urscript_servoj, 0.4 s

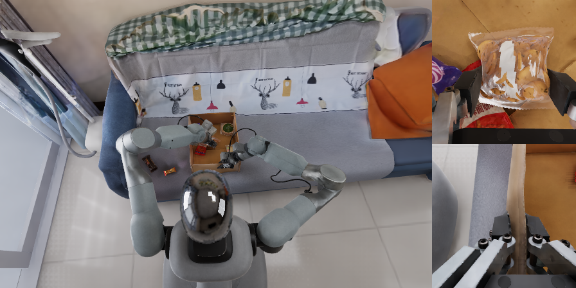R joints 14 36 -61 102 43 -22 -48, 400 -30 90, -7 68 -73, 100 7 -3, 11. L joints -50 -77 111 -83 -132 25 -9, 582 -2 47, 29 -25 -92, -65 -76 0, 61. Camera -84 -27 1313, 46 0 -89, -3 -100 -1
servoj([0.2496, 0.6228, -1.0615, 1.7862, 0.7535, -0.3768, -0.8424]) # right
rq_move(226) # right
servoj([-0.8785, -1.3468, 1.9299, -1.4560, -2.2981, 0.4385, -0.1625]) # left
rq_move(87) # left

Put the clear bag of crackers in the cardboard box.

servoj([0.2763, 0.5925, -1.0518, 1.7989, 0.7643, -0.3824, -0.8750]) # right
rq_move(45) # right
servoj([-0.9337, -1.3343, 1.9136, -1.4899, -2.3487, 0.4666, -0.1946]) # left
rq_move(51) # left
